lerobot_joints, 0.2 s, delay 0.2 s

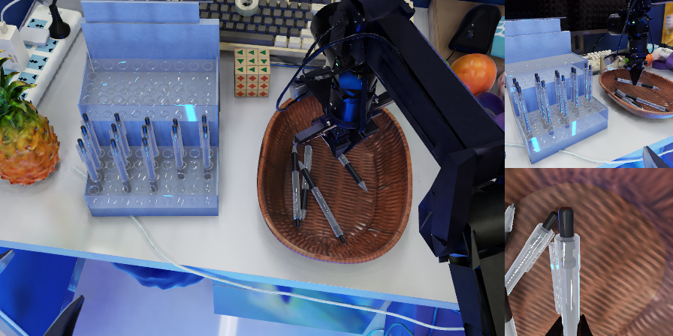R joints 16 147 143 -87 1 -12, 468 -178 48, -5 -3 -100, 46 -89 0, 9. L joints -19 3 1 2 15 2, 216 185 185, 83 -55 -2, -55 -83 -1, 88. Camera -3 -1 724, 55 -5 -83, -4 -100 4
{"right_j1.pos": 15.8, "right_j2.pos": 146.9, "right_j3.pos": 142.7, "right_j4.pos": -86.8, "right_j5.pos": 1.3, "right_j6.pos": -12.2, "right_grip.pos": 10, "left_j1.pos": -18.8, "left_j2.pos": 3.2, "left_j3.pos": 1.1, "left_j4.pos": 2.3, "left_j5.pos": 15.3, "left_j6.pos": 1.6, "left_grip.pos": 100}

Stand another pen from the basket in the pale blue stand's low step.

{"right_j1.pos": 14.7, "right_j2.pos": 125.6, "right_j3.pos": 121.0, "right_j4.pos": -72.8, "right_j5.pos": -1.5, "right_j6.pos": -13.1, "right_grip.pos": 0, "left_j1.pos": -18.8, "left_j2.pos": 3.2, "left_j3.pos": 1.1, "left_j4.pos": 2.3, "left_j5.pos": 15.3, "left_j6.pos": 1.6, "left_grip.pos": 100}
